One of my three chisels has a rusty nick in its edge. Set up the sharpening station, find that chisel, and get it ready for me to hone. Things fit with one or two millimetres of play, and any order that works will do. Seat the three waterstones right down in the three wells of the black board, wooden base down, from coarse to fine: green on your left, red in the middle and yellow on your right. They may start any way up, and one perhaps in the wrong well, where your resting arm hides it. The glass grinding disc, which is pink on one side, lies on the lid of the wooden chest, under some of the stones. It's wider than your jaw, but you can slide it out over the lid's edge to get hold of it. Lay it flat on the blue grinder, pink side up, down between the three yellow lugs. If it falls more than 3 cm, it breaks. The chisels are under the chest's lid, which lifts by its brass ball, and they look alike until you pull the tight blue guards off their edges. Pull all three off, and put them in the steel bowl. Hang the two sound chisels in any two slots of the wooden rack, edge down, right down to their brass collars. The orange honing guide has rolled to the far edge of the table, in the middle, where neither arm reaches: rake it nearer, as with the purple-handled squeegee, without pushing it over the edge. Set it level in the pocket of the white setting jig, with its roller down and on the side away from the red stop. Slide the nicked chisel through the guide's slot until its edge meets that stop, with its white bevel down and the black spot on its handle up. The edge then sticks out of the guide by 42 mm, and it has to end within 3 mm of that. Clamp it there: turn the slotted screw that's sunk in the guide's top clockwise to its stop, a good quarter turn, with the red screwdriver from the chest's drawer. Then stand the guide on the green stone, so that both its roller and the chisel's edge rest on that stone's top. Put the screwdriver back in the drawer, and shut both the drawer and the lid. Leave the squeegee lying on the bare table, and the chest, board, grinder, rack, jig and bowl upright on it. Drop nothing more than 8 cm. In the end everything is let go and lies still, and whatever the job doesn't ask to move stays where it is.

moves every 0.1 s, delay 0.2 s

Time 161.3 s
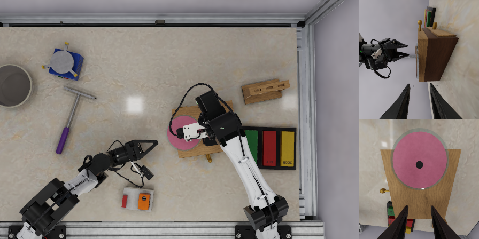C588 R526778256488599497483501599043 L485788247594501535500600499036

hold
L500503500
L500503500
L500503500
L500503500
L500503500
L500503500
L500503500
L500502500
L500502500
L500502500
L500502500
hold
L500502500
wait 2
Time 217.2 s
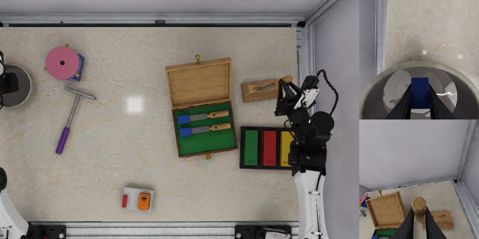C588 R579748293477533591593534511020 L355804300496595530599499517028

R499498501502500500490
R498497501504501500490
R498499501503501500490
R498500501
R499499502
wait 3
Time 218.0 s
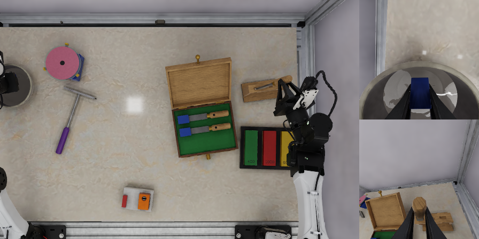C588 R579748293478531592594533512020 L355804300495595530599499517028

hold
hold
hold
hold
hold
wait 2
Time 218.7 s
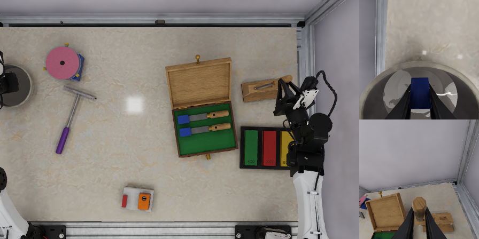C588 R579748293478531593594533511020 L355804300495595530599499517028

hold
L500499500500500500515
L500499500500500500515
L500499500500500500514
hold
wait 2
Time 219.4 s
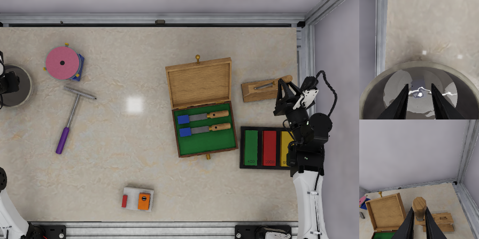C588 R579748293478531593594533511020 L355804300495595530599499517041

R500502500 L500484499501500501509
R500503500501500500490 L501469498502500501508
R500503499 L501454497504500501506
R500503499 L501451499505500501500
R500502500 L504441499507501501500
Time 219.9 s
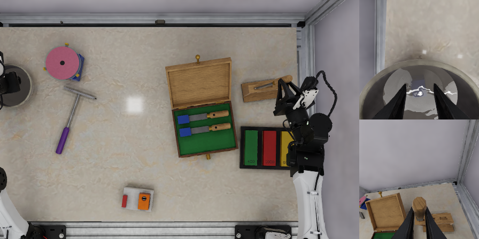C588 R579748293478530593594533511020 L355803299496596528599500517049

R500501500 L507435497508502501500
R500502500 L509437495508503501500
R500504500 L522447489508507500500
R500504500 L533459485509511499500
R500504500 L541471481508514498500
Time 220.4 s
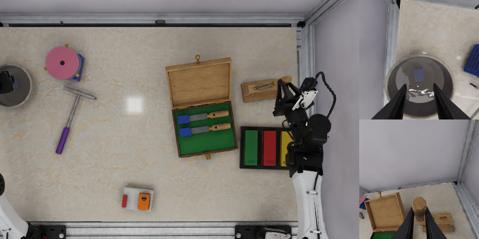C588 R579749293478530593594533512020 L355788298495594534599500516049

R500504500 L550480484510517497500
R500505500 L554483491512519496500
R500505501 L554486491513519496500
R500505501 L543484498512515497500
R500504501 L543483498512515496500
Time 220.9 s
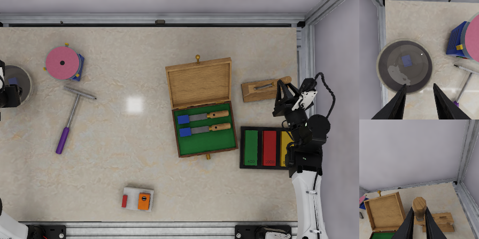C588 R579750293478529593594533512020 L369785286502593536600497501049

R501505501 L545483497513516496500
R501506501 L550487489512518495500
R501506501 L544486492511516496500
R501506501 L545483494512516495500
R502506501 L546483494512516495500
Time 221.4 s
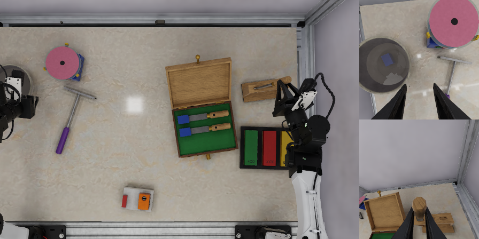C588 R579750293478529593594533512020 L382785281511590541599495485049

R503507501 L551487487511518495500
R502506501 L545487491510516495500
R503504500 L545486491511516495500
R504503500 L545486491511516494500
R504503500 L551488485511518494500
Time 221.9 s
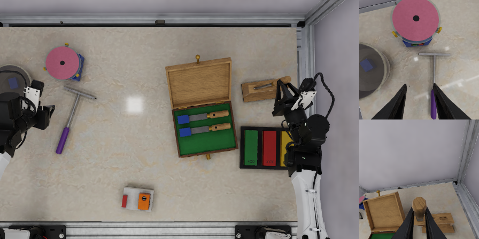C588 R579751293478529593594533512020 L395783276521587545595493469049

R504503500 L546486489510516494500
R504504500 L546486489510516494500
R504504500 L546486489510516494500
R503504500 L551489484510518494500
R503504500 L545488486509516494500
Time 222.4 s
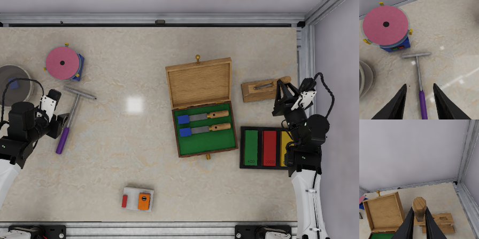C588 R579751293478529593594533512020 L408784270531583546589492455049

R502504500500500499490 L545487487510516493500
R501504500500500498490 L546486486510517493500
R499504499500500497490 L551487482510519493500
R498503500500500497490 L545487485509516493500
R496502500500500495490 L545487485509516492500
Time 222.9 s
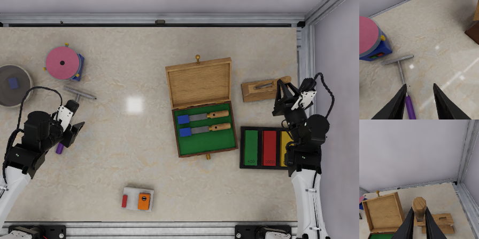C588 R579751293478529593594533512020 L422784263541580544579492440049

R495503499500500493490 L545487484509516492500
R494503499500500492490 L552487481510519492500
R494503499500500492490 L545487483509516493500
R493504499500501491490 L545486483509516492500
R493505499500501490490 L545486483509516492500
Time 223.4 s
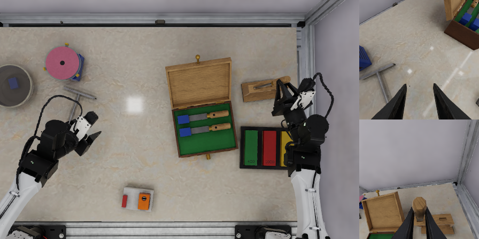C588 R578751293478528593594530513020 L436784257552575540568493427049

R492506498500502489490 L551486479509519491500
R493506498499502490490 L544487482508517492500
R493508497498502490490 L544489481508517492500
R493509497498502490490 L545492480507517492500
R493510496497501490490 L549495477507518492500
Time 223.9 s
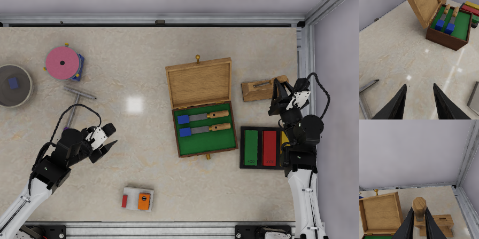C588 R576750294480527594596524514019 L449782252562570537555495417049

R494511496497502491490 L544497479505516493500
R495511496497502492490 L539500482504515493500
R496511495497502492490 L534501484504513494500
R496512495496502492490 L533500485504513494500
R496512495496502493490 L531499485504512494500
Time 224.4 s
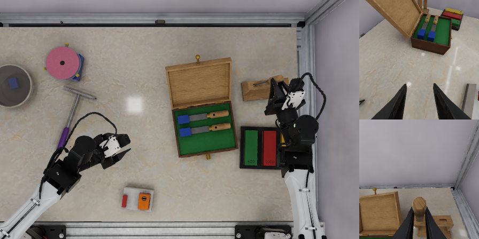C588 R574750294481526595597517514020 L461781246570564531542497410049

R497512495496502493490 L527498487503511495500
R498512495496502494490 L524497489503509495500
R498512495496502494490 L522497490503509495500
R498512496495502495490 L522496490503509495500
R499512496495502495490 L522496491503509495500
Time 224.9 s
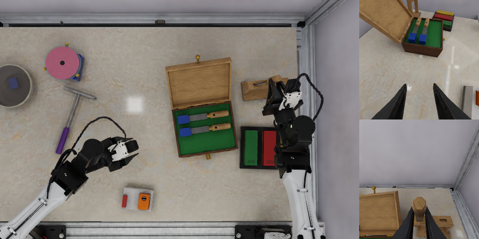C588 R572750294482526595598514514020 L467782243574562527536498407049

R499512496495502495490 L522496491502508495500
R499512496495502495490 L520495491502508496500
R499512496495502495490 L518493493502507496500
R500512496495501496490 L516492495502506496500
R501511496496501497490 L515492496502505496500
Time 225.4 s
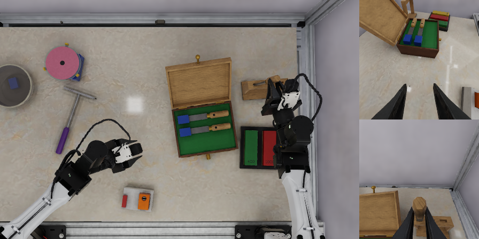C588 R572751294483526595598512514020 L470783241575562524532498405049

R502510497496501498490 L515492496502505496500
R502508497497501499490 L515491496502505496500
R503508498497501499490 L513492497502505496500
R503507498 L509493499502503496500
R503507498 L504495501501501498500
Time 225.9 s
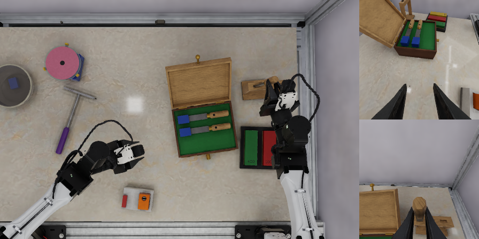C588 R571752293484528595599509514020 L473782240577560522529498404049

R503506498 L501498501
R502507498
R501506498
R501506498 L499502500
R501505498 L499502500
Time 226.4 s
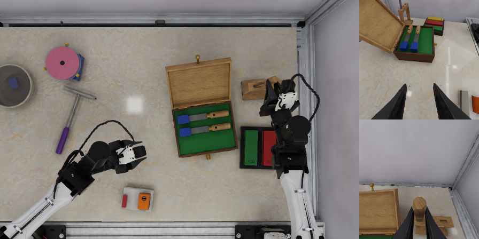C588 R571752293484528595599509514020 L474781240578558522527499404049

R501504499 L499502500
R501504499
R500503499
R500503499
R500503499
R500502500
R500502500
R499497501
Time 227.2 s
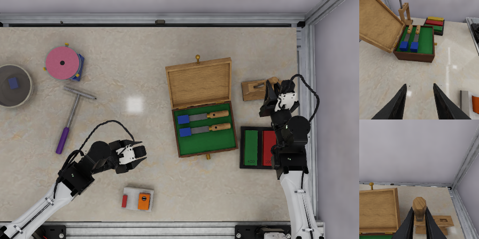C588 R571754292485531594599509513020 L474781240578558522527499404049

R499495502
R499495502
R499495502
R499495502
R496498499503498497490
R492502496503496493490
R490510496504496491490
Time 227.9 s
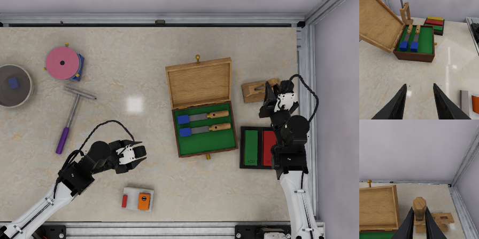C588 R571755292485532593599509513020 L474781240578558522527499404049

R490514497504497490490
R493516501506498493490
R495518503505499496490
R496514505505499498490
R497510506505499499490
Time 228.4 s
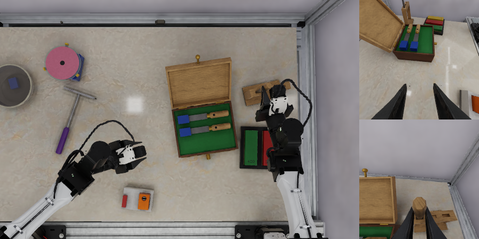C588 R569764290485535593599501515020 L474781240578559521527499404049

R497506506506499499490
R497505506506499500490
R497502506507499500490
R497498506507499500490
R497497506507499500490
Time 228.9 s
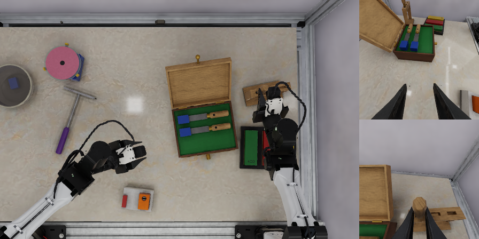C588 R570772289486536592599500516020 L474781240578559522528499404049

R497500507506499500490
R497501506505499500490
R497503505504499501490
R497505504
R497505504
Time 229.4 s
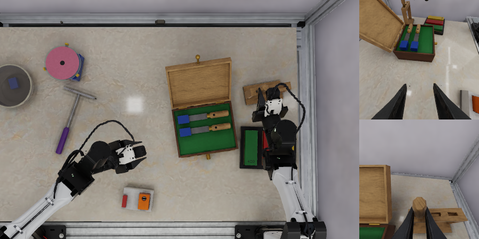C588 R570772290486532594599499516020 L474781240578559522528499404049

R497505504
R496505503
R496505503
R496505502
R497505502
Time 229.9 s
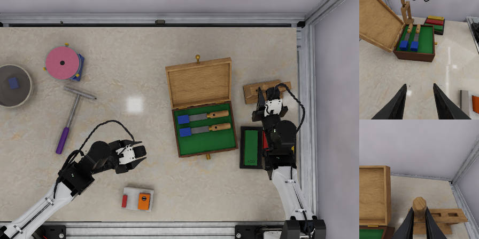C588 R570772290486531594599499515020 L474781240578559522528499404049

R497505502
R497505502
R497505502
R497505502
R497505501
R497505500
R497505499498499500520
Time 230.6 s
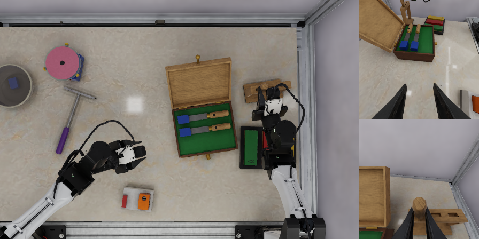C588 R570772291486529595599498515020 L474781240578559522528499404049

R497505499498499500520
R497505499498499500519
R497491501
R497476505508499501500
R497473506509499501500
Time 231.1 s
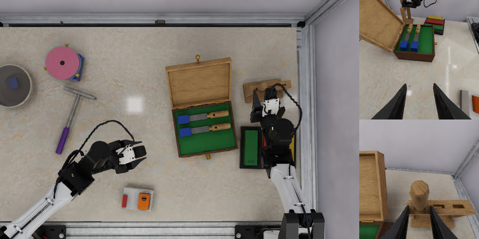C588 R570780289486538591599500515039 L474781240578559522528499404049

R497473506508499500500
R500468492508500501500
R503464478506500501500
R506467468504500501500
R503471469496501505500
